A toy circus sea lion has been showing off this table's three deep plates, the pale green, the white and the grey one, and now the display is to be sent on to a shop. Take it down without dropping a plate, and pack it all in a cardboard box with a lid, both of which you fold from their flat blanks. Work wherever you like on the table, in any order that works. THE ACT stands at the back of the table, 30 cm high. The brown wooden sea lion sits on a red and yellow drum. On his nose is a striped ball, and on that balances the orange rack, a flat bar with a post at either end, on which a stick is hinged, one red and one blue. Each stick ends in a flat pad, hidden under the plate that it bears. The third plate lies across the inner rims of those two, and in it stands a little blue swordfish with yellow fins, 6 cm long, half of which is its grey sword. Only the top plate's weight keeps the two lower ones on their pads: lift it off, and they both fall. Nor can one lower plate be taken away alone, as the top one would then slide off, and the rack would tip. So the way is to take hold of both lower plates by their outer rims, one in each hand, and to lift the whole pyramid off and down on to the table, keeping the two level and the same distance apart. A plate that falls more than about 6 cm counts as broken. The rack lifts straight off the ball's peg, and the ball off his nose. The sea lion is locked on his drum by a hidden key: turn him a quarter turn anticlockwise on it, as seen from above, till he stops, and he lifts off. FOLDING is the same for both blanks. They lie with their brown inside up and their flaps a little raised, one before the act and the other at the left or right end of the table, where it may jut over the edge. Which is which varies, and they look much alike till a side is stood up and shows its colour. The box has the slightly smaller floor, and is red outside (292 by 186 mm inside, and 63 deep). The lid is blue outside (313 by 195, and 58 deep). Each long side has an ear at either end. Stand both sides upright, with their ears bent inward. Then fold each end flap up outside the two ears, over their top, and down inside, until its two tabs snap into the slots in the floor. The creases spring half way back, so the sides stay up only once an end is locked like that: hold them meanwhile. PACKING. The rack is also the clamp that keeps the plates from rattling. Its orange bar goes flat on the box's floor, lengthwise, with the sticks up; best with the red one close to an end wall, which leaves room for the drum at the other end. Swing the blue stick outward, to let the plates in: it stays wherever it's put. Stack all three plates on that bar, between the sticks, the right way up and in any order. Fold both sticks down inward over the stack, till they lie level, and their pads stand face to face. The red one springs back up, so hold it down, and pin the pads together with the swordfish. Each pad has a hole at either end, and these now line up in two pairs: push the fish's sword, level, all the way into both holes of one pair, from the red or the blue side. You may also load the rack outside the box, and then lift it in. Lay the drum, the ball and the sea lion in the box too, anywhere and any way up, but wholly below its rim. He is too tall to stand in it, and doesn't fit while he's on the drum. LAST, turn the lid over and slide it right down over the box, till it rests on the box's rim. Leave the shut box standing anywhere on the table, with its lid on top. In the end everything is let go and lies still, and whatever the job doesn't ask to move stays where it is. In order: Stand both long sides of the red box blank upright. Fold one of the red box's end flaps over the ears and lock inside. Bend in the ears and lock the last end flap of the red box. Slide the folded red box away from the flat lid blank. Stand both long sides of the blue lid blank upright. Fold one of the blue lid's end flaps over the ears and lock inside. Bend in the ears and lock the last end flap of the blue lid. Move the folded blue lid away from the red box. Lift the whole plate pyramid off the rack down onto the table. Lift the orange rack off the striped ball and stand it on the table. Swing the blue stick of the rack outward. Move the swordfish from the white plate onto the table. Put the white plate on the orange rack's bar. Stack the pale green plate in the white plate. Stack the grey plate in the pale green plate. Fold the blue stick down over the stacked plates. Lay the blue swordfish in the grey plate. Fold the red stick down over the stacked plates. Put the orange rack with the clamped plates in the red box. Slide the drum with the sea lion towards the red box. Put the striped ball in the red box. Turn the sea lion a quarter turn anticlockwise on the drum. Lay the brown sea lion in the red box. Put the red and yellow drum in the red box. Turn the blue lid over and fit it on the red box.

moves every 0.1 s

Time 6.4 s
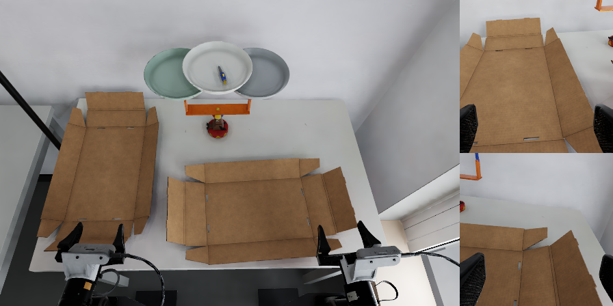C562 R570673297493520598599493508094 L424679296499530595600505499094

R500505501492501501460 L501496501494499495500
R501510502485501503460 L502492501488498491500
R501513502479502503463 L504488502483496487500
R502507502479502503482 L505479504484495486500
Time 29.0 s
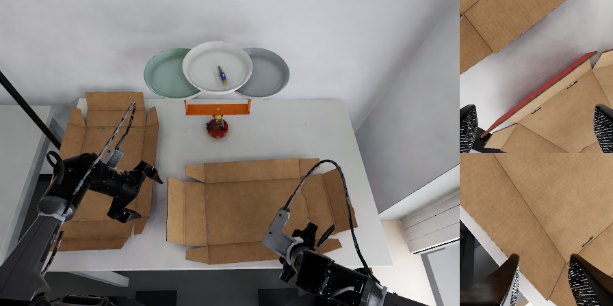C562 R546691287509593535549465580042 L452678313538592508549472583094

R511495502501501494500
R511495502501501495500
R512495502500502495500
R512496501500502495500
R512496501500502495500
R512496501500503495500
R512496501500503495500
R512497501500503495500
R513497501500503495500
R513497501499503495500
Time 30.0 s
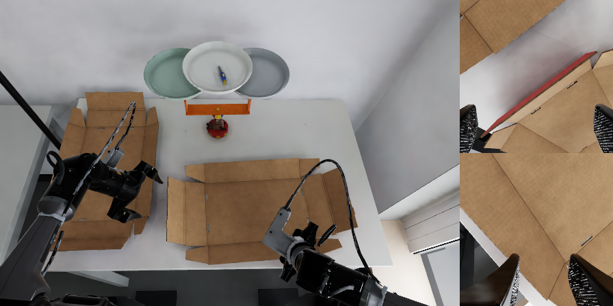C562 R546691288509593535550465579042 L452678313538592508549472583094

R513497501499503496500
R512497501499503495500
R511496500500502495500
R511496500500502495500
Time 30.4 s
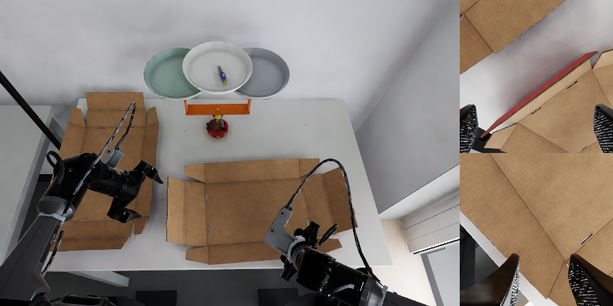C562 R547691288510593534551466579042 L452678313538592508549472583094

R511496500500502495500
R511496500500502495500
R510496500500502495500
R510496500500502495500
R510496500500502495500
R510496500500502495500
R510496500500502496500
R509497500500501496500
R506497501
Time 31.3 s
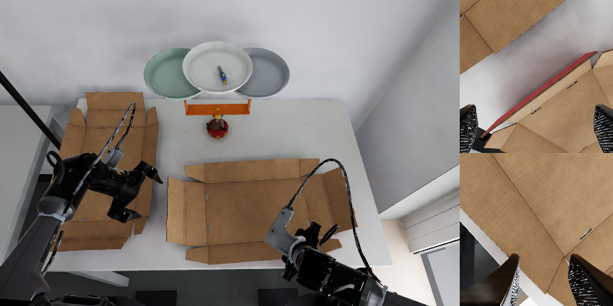C562 R548691287512593534551465578042 L452678313538592508549472583094

R505497502
R505497502
R505497501
R505497501
R505498501
R505498501
R505497501
R505497501
R505498501
R505498501
R506502502500503500500 L507504506494496496500
R507506502499507501500 L513508513488493493500
R500504501501499497500 L519510515483491490500
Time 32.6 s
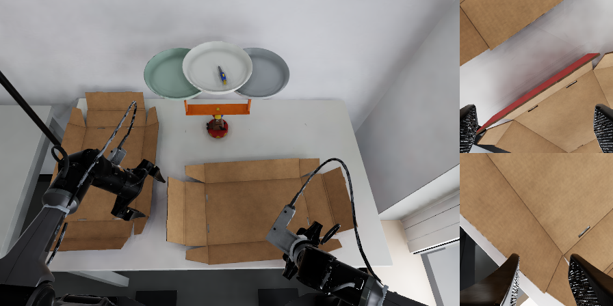C562 R548691288512593533554465577042 L453679314540591504546476585094

R492502499502490493500 L522509515481491490500
R486499497503483489500 L519506510484493492500
R484497496504481488500 L516503506488495494500
R483495496506480488500 L511499501493497496500
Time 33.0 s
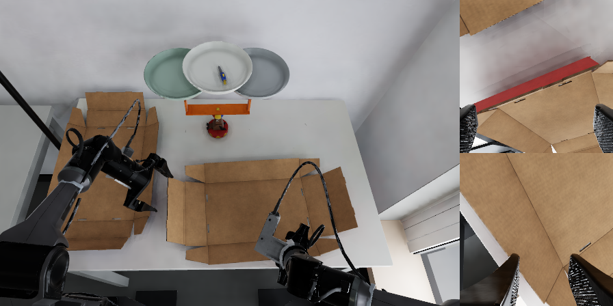C562 R543692287513592537539461583042 L458683319548588493536488593094

R484494496507480487500 L507497499496499497500
R485492496508482488500 L505495498
R487492496508485489500 L504495498
R491492497508488490500 L504495497
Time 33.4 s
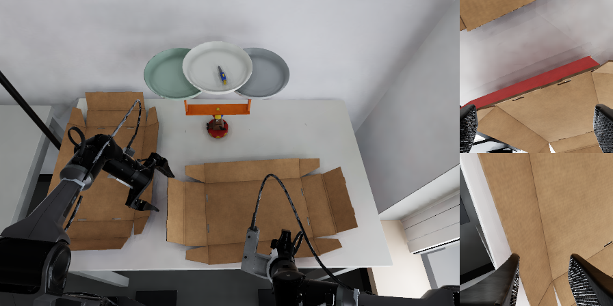C562 R535691284513588546513452587042 L459684319549587491534490593094

R495493499507491491500 L504495497
R497493500506493493500 L504495497
R499493501506494493500 L504495497
R500493501506495494500 L504495497
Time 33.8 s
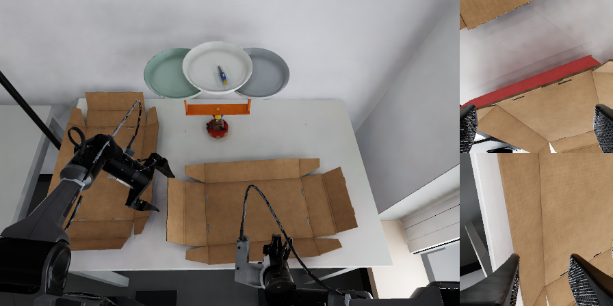C562 R532690282512585551502448586042 L460684319549587491534490593094

R500492501506495494500 L503496498
R500492501507495494500 L502497499
R502492502506497495500 L501498500
R505493504505499495500
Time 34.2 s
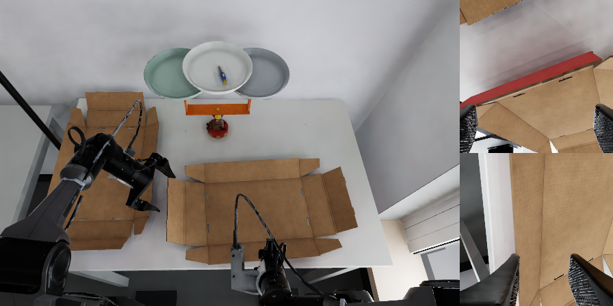C562 R530690281511583554496446584042 L460683319550586490534491593094

R507493505504501496500
R508493506504501496500
R508493506504501497500
R508493506504501497500
R508493506504501497500
R508493505504501497500
R508493505504501497500
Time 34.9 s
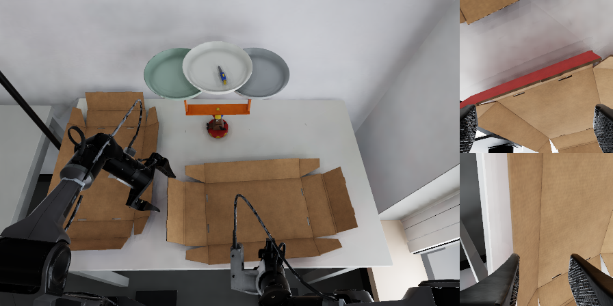C562 R530690282512583555495445583042 L460683319550586490534491593094

R507495504503501497500
R506495504502501498500
R506495504502501498500
R506495503502501498500
R505495503502501498500
R505495503502501498500
R505495503502501498500
R505496503502501498500
R506496503502501498500
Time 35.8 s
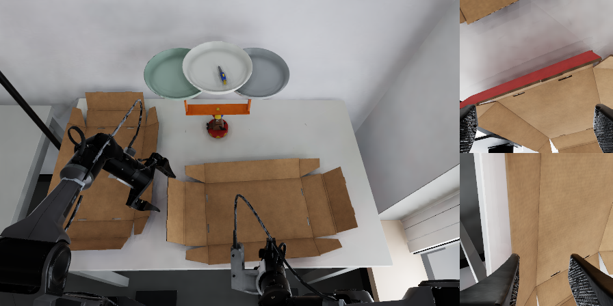C562 R530689282513582555495445583042 L460683319550586490534491593094

R505496503
R504497502
R503497502
R504496503
R504497503
R504497502
R503497502
R504497502
R504497503
R504497503
R504503501502501498500
R503509499503501497500
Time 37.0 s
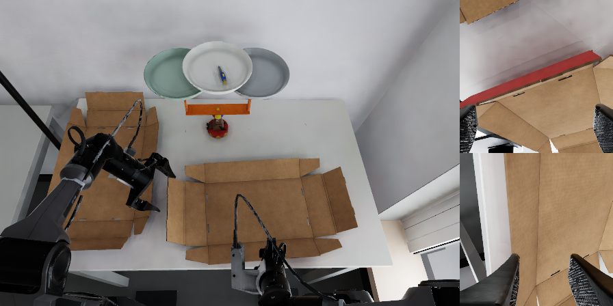C562 R530690282513582556495444583042 L460683319550586490534491593094

R504513499503502496500
R504513499502501496500
R504509500502501497500
R504508501502500498500
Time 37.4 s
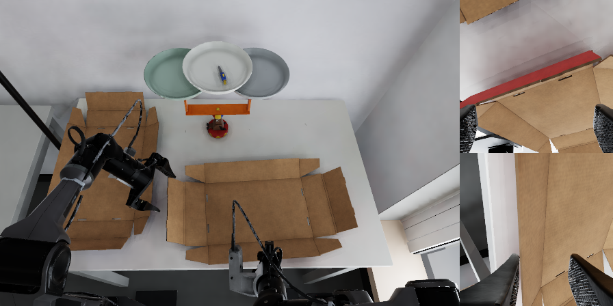C562 R530693281516581557495443582042 L460683319550586490534491593094

R505508502502501497500
R506509502502501497500
R507509502502501496500
R507509501502501496500
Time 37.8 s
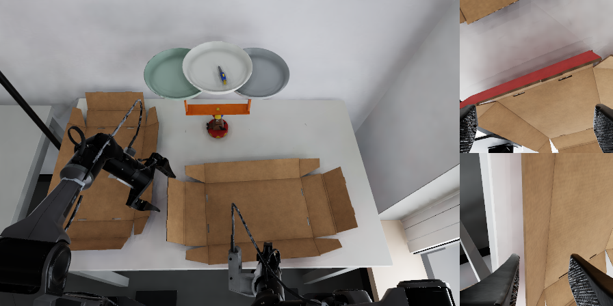C562 R530696281518580557495442582042 L460683319550586490534491593094

R506506501502501497500
R506503501
R506501502
R507500502
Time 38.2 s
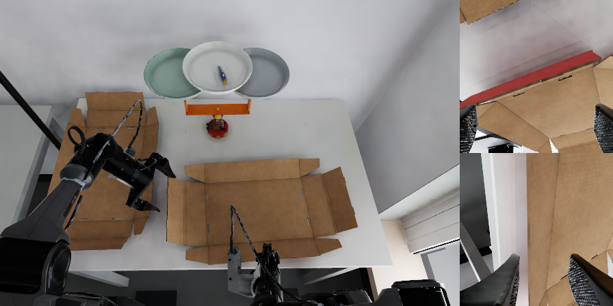C562 R530697281519580558496442581042 L460683319550586490534491593094

R507500502
R507500502
R507500502
R507500502
R506500502
R504499501
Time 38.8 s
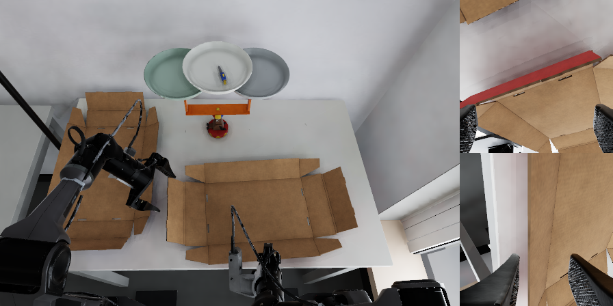C562 R531697281519579558495442581042 L460683319550586490534491593094

R503499501
R502499501
R502499501
R502499501
R502499500
R502499500
R502499500
R502499501
R502499501
R502499501
R498508504
R493517508
R493523512
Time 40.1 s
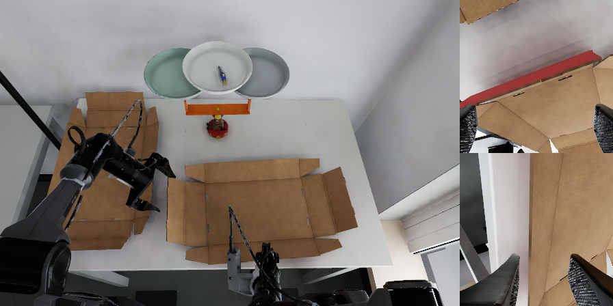C562 R531699282521578559494441580042 L460683319550586490534491593094

R495524514
R498516510499500501460
R499508505499500501460
R499503502499501501473
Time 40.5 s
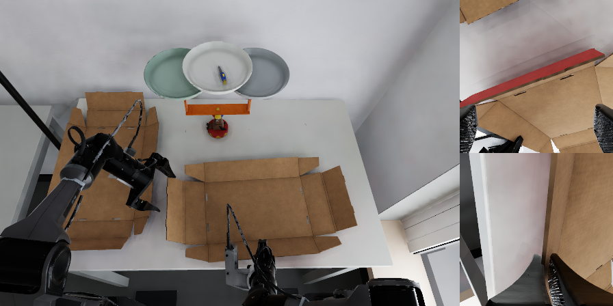C562 R530704286520578560493440580009 L460683319550586490534491593094

R500501501499501501492
R500504498498501501493
R500505498497501501493
R500505497497500501493
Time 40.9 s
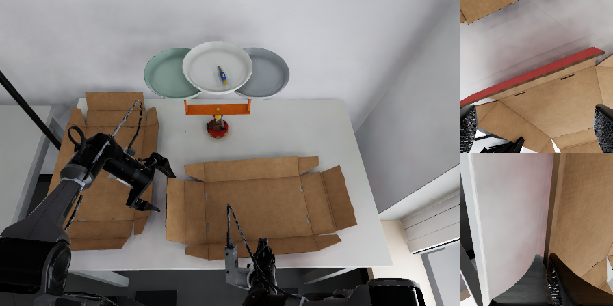C562 R530703287520576561493439579007 L460683319550586490534491593094

R498497502497500501494
R495488507497500501494
R501487508493495500494
R506490506489489500500
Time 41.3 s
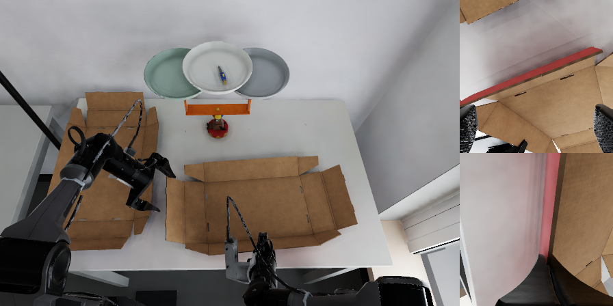C562 R530700289520578560491441580003 L460683319550586490534491593094

R509493507488485500500
R509494509488482499500
R507496511488482499498
R505497512488481498498
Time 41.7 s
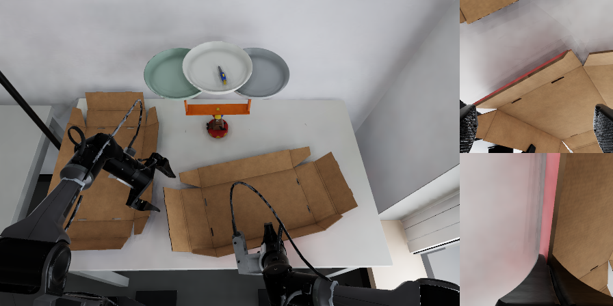C562 R534698293514584552477452584003 L460683319550586490534491593094

R502496514489480498498
R500495516489480498498
R500496518493478500498
R500495519496477503498
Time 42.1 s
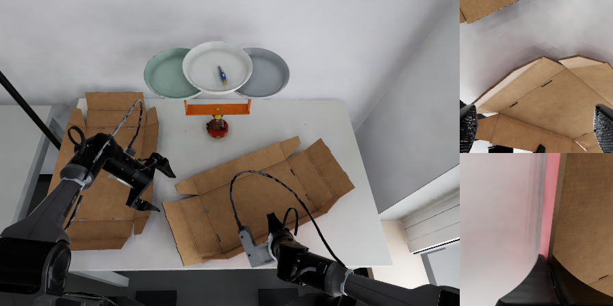C562 R538698298512589545461463584003 L460683319550586490534491593094

R500495521499476505498
R500494522501477505498
R496494517502483505498
R494496516502486506498
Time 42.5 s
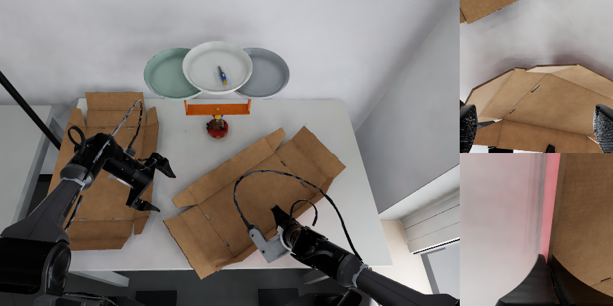C562 R543698304504590543442467575003 L460683319550586490534491593094

R493498515503488507498
R493499516503488507498
R492499515503489506498
R492498514503490506498
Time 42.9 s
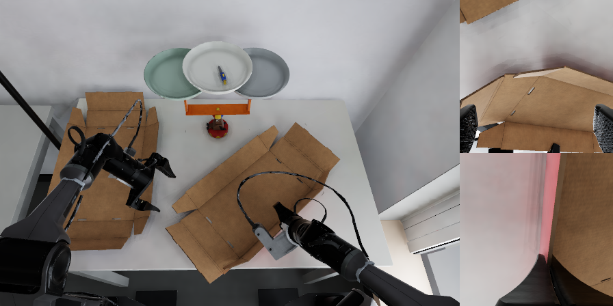C562 R545699307498591542436467569003 L460683319550586490534491593094

R491498512503493506498
R492498512504494505498
R492498513504494505498
R493499514504493505498
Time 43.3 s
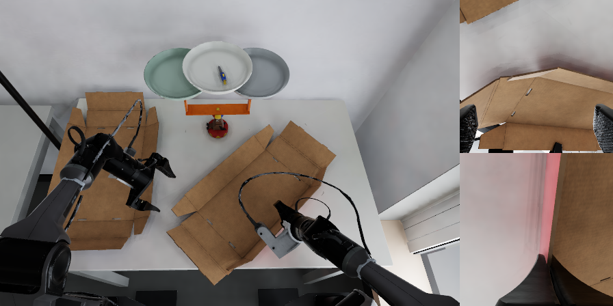C562 R545699309495591542433466566003 L460683319550586490534491593094

R493499513504494505498
R492499511503496505498
R492499509503498504498
R492499508503498504498
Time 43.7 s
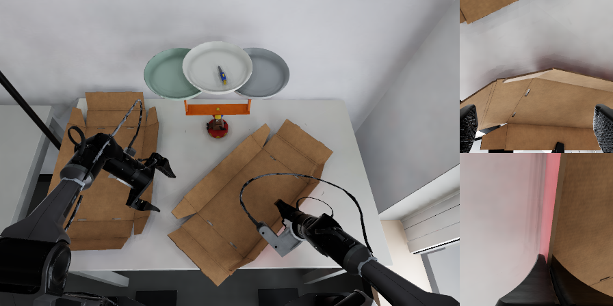C562 R545699310493590542431465563003 L460683319550586490534491593094

R492499507503499504498
R492499507503499504498
R492499507503499504498
R492499507503499504498
R492499507503499504498
R492499507503499504498
R492499507503499504498
R492499507503499504498
R492499507503499504498
